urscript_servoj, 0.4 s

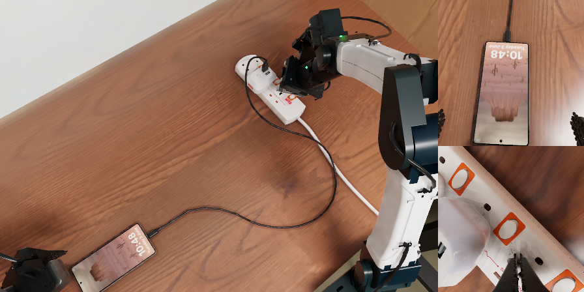R joints -26 121 80 -31 -22 25, 430 -404 41, 42 18 -89, -62 -66 -43, 5. L joints 9 110 75 -66 45 103, 326 190 113, -1 -71 -70, -100 0 1, 99. Camera 151 -1 781, 31 -23 -92, -59 -80 0
servoj([-0.4525, 2.1176, 1.3986, -0.5429, -0.3875, 0.4342]) # right
rq_move(244) # right
servoj([0.1484, 1.9184, 1.3080, -1.1487, 0.7786, 1.7958]) # left
rq_move(10) # left

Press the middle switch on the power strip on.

servoj([-0.5034, 2.0364, 1.4494, -0.6093, -0.4106, 0.3798]) # right
rq_move(218) # right
rq_move(9) # left
